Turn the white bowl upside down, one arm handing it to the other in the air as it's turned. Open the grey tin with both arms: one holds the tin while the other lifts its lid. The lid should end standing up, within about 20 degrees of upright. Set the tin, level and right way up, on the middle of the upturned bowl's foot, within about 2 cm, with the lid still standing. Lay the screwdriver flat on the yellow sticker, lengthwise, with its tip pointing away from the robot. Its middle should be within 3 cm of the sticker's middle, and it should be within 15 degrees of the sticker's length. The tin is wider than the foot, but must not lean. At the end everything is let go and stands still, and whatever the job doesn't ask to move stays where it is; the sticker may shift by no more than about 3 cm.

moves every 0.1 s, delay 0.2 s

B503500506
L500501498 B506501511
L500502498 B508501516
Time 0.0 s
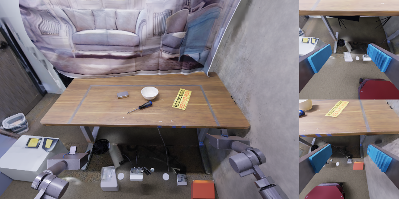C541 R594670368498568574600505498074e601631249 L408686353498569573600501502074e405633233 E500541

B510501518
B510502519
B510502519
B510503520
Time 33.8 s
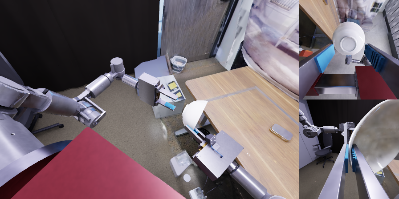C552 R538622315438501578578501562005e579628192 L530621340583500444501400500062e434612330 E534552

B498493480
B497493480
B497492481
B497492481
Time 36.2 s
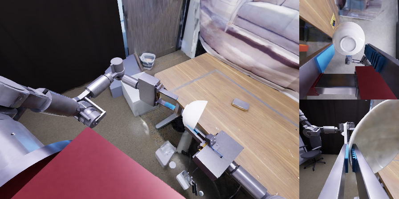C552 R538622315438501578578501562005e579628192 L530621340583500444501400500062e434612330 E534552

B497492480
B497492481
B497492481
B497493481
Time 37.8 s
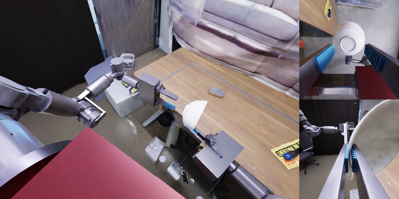C552 R538622315438501578578501562005e579628191 L530621340583500444501400500062e434612330 E534552

B496493481
B496493481
B496493480
B497493480
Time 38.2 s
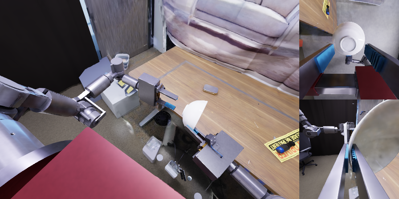C552 R538622315438501578578501562005e579628191 L530621340583500444501400500062e434612330 E534552

B497493480
B497493480
B496493481
B498493481
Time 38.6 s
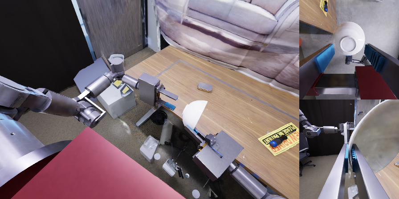C552 R538622315438501578578501562005e579628191 L530621340583500444501400500062e434612330 E534552

B499492481
B501492480
B501492480
B502493480
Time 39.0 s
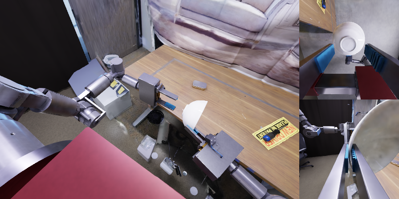C552 R538622315438501578578501562005e579628192 L530621340583500444501400500062e434612330 E534552

B503493480
B503493481
B503492481
B503492481
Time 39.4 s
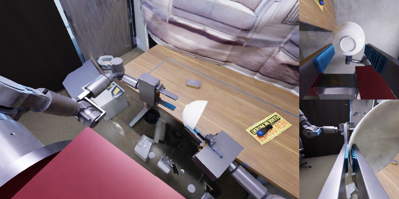C552 R538622315438501578578501562005e579628191 L530621340583500444501400500062e434612329 E534552

B503492480
B503492480
B504492480
B504492480
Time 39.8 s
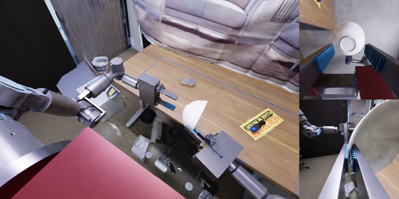C552 R538622315438501578578501562005e579628192 L530621340583500444501400500062e434612330 E534552

B504493481
B503493481
B503493481
B503492481
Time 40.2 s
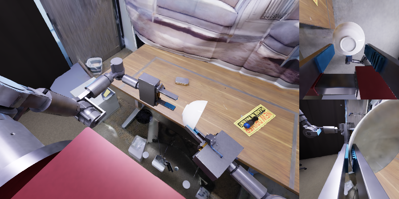C552 R538622315438501578578501562005e579628191 L530621340583500444501400500062e434612330 E534552

B503492480
B503492480
B503493480
B503493480
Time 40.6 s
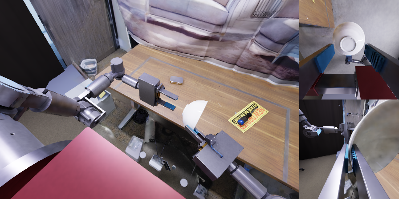C552 R538622315438501578578501562005e579628191 L530621340583500444501400500062e434612330 E534552

B503493480
B504492480
B504492481
B504492481
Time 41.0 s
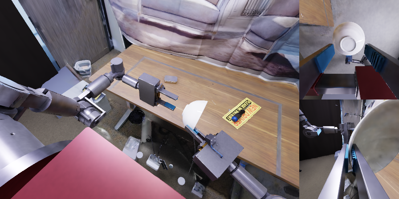C552 R538622315438501578578501562005e579628191 L530621340583500444501400500062e434612330 E534552

B503492481
B503493481
B503493480
B503493480
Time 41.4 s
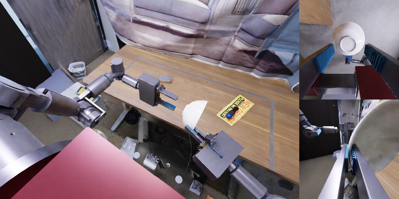C552 R538622315438501578578501562005e579628191 L530621340583500444501400500062e434612330 E534552

B503492480
B504492480
B504492481
B504493481
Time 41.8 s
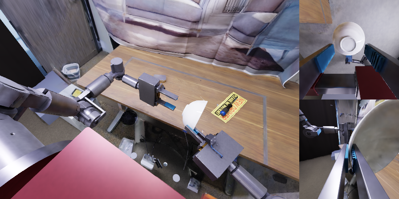C552 R538622315438501578578501562005e579628191 L530621340583500444501400500062e434612330 E534552

B503493480
B503493480
B503492480
B504492480
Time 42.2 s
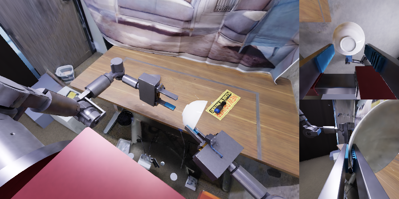C552 R538622315438501578578501562005e579628191 L530621340583500444501400500062e434612330 E534552

B504492481
B504493481
B503493481
B503493480
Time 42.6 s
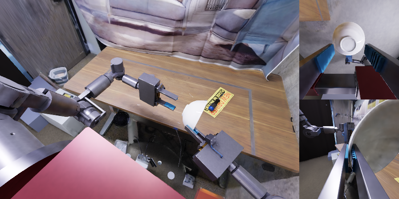C552 R538622315438501578578501562005e579628191 L530621340583500444501400500062e434612330 E534552

B503493480
B503492480
B504492480
B504492481
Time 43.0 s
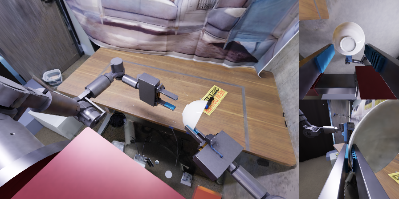C552 R538622315438501578578501562005e579628191 L530621340583500444501400500062e434612330 E534552

B504493481
B503493481
B503493480
B503493480
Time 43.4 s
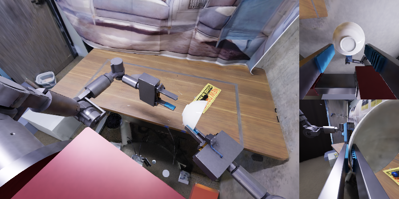C552 R538622315438501578578501562005e579628191 L530621340583500444501400500062e434612330 E534552

B503493480
B503493480
B504493481
B504492481
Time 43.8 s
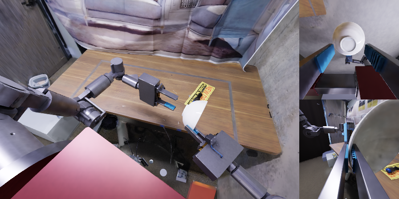C552 R538622315438501578578501562005e579628191 L530621340583500444501400500062e434612330 E534552

B504492481
B503492480
B503493480
B503493480
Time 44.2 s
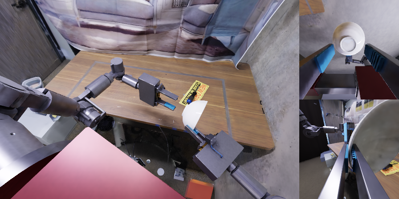C552 R538622315438501578578501562005e579628191 L530621340583500444501400500062e434612330 E534552

B503493480
B503493481
B503493481
B503492481
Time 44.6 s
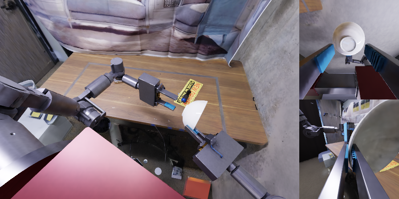C552 R538622315438501578578501562005e579628191 L530621340583500444501400500062e434612330 E534552

B506497481
B509501481
B512505481
B515508481
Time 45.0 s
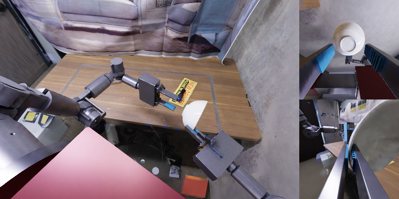C552 R538622315438501578578501562005e579628192 L530621340583500444501400500062e434612330 E534552

B515509482
B515509482
B515509482
B515509482
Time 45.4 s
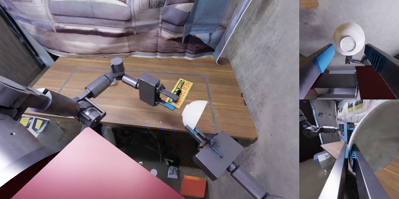C552 R538622315438501578578501562005e579628191 L530621340583500444501400500062e434612330 E534552

B514510482
B514510482
B514510482
B514510482
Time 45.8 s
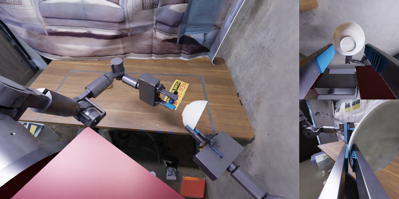C552 R538622315438501578578501562005e579628191 L530621340583500444501400500062e434612330 E534552

B514509481
B514509481
B514509482
B515509482
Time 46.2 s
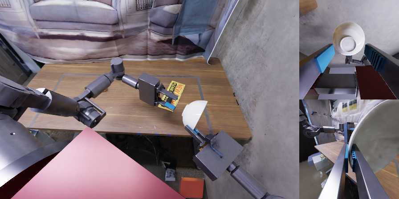C552 R538622315438501578578501562005e579628191 L530621340583500444501400500062e434612330 E534552

B515509482
B511507487
B507504492
hold
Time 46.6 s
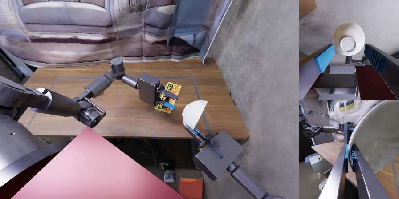C552 R538622315438501578578501562005e579628191 L530621340583500444501400500062e434612329 E534552

hold
hold
hold
hold
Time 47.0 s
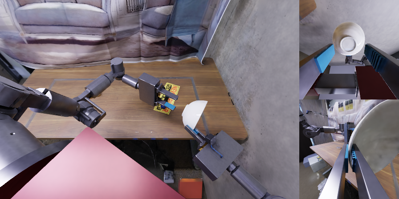C552 R538622315438501578578501562005e579628191 L530621340583500444501400500062e434613329 E534552

L508502492e503504495
L522503478e508511486
L524502476e508511484
L512501488e504506492
L502501498
L500500500
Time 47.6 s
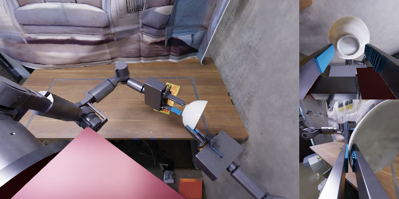C552 R538622315438501578578501562005e579628191 L537621333583500444500400499062e436615326 E534552

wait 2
L501501499
L502501499
L503500499
L503500498
L503500498
L503501498
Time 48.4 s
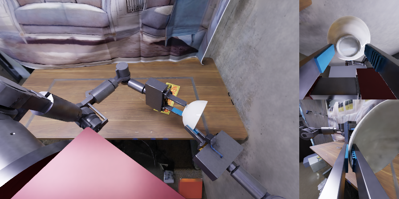C552 R538622315438501578578501562005e579628191 L538621333583500444500400499062e437616325 E534552

L503501498
L503500498
L503500498
L503500498
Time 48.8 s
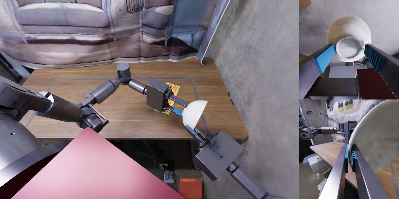C552 R538622315438501578578501562005e579628191 L539621332583500444500400499062e438616325 E534552

L502500498
L502500498
L503500499
L503500498
